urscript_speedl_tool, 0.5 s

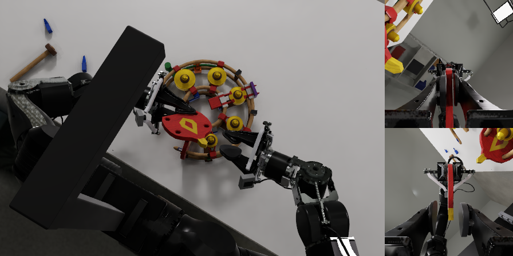R 71 947 173, -85 28 45, -12 73 -68, 33. L -6 1006 247, 92 -16 -35, 13 -73 67, 10. Camera 1193, 0 98 21, 100 0 0

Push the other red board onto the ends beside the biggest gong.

speedl(in_tool([-0.002, 0.006, 0.058, 0.02, 0.01, -0.04]), a=5) # right
rq_move(158) # right
speedl(in_tool([0.000, 0.000, 0.000, 0.00, 0.00, 0.00]), a=5) # left
rq_move(255) # left
